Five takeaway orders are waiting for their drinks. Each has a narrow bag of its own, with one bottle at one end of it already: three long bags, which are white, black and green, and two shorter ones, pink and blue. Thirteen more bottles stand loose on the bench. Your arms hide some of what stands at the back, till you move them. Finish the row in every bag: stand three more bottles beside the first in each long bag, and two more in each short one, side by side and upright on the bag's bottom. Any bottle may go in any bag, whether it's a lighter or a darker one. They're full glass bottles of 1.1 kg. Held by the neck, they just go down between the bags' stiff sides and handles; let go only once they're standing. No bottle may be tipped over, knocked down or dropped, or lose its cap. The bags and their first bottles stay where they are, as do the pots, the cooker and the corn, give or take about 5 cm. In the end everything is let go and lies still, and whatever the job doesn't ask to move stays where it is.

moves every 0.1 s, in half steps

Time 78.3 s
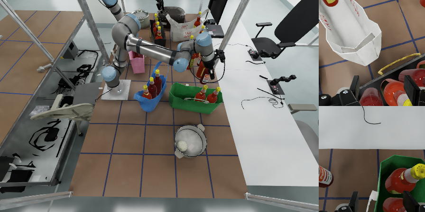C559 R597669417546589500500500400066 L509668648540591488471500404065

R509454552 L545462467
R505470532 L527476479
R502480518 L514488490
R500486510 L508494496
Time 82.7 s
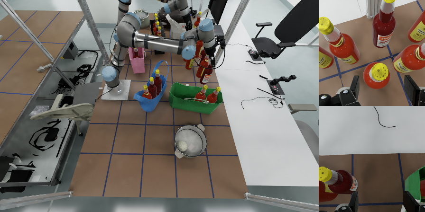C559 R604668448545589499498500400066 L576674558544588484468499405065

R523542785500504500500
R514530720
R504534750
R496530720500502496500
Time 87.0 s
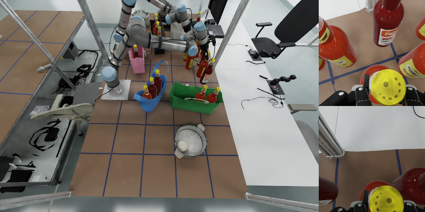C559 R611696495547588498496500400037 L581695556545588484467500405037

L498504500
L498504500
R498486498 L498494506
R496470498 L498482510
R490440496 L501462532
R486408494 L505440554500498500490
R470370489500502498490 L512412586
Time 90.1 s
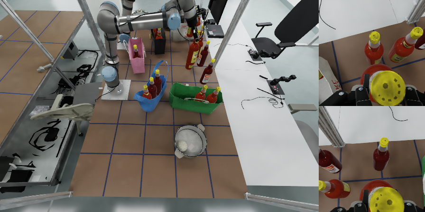C559 R572643483546589497493500400037 L587654610546588486472500404037

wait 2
L506496516
L524478559500498502490
L545452621
L561430690
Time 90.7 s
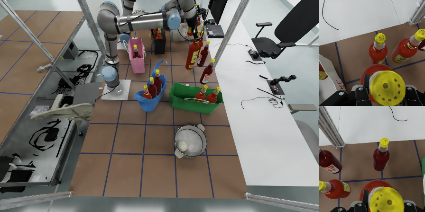C559 R573643483546589497494500400037 L589651616546588487472500404037

L563410750500496502490
L547426711
L534422733
L518424734500496500490
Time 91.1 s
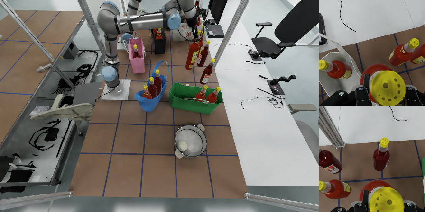C559 R573643483546589497494500400037 L596641643546588487473500404037

L506428730
L499440694
L496460636
L496478582
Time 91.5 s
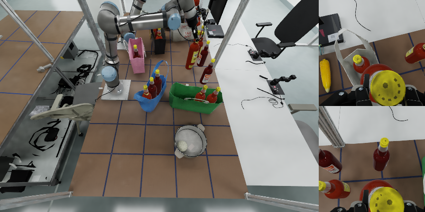C559 R573643483546589497493500400037 L596633667546588488475500403037

L497492542
L499500520
L500504508
L500504500
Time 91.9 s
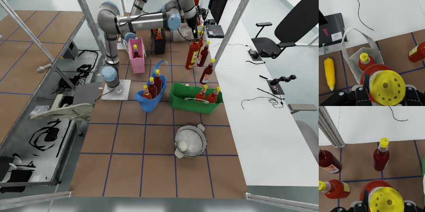C559 R573643483546589497493500400037 L596632672546588488475500403037

L502504494
L502504492
L502502492
L500502492
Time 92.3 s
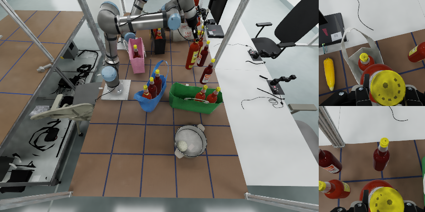C559 R573643483546589497493500400037 L596632671546588488475500403037

R503500476 L500502494
R510502414500502502490
R511504326 L498496500
R507506232 L498494502
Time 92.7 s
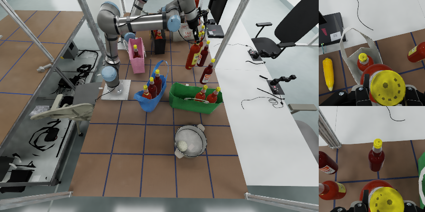C559 R574644474546589497493500400037 L596633670546588488475500403037

R504506264 L498496502
R489504212
R486502286
R469500245
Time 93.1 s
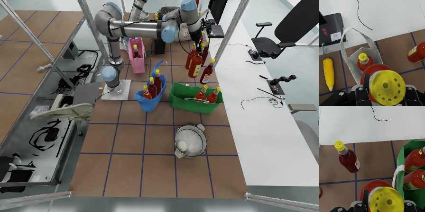C559 R573644443545589496493500400037 L596633670546588488475500403037

R451498225
R456498277
R446498283500500498490
R452498331
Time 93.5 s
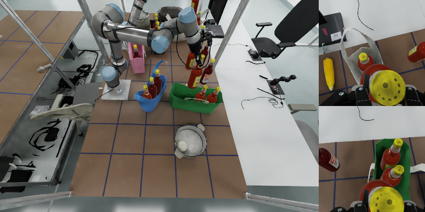C559 R568644414545589496493500400037 L596632671546588488475500403037

R463498381
R476498425
R487500460
R494500482
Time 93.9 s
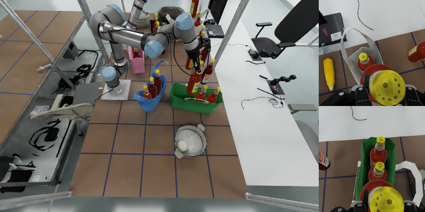C559 R565644403546589496492500400037 L596632671546588488475500403037

R498500494
R498500498
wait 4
R500510502 L500514502
R500520502 L500526502
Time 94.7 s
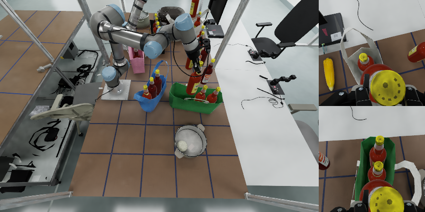C559 R564644402546589496493500400037 L596633671546588488475500403037

R500530502 L498538502
R500534502 L496540502
R500536502 L496542502
R500538502 L496544502
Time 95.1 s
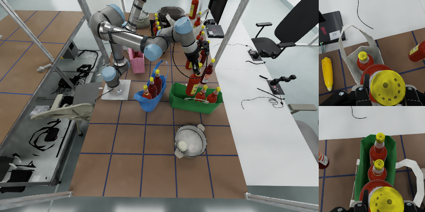C559 R564648402546589497493500400037 L596638671546588488475500403037

R500538500 L498546502
R500540500 L498546502
R500540500 L498546500
R502540500 L498546500
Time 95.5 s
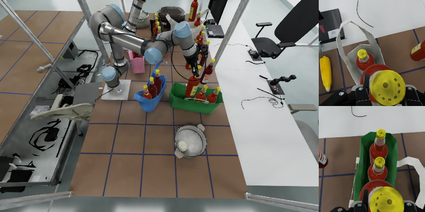C559 R564653402546589497493500400037 L596644671546588488475500403037

R502540500 L498546500
R502540500 L498546500
R502540500 L498546500
R502542500 L496546500
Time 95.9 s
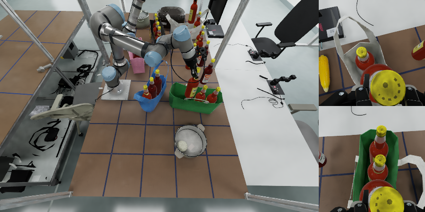C559 R564657402546589496493500400037 L596650671546588488475500403037

R502544500 L496546500
R502544500 L496546500
R502544500 L498546500
R502544500 L498546500
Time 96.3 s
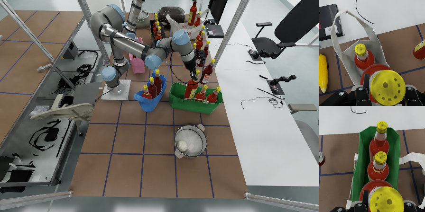C559 R564661402546589496493500400037 L596655671546588488475500403037

R502544500 L498546500
R502544500 L498546500
R502544498 L498546500
R502544498 L498546500
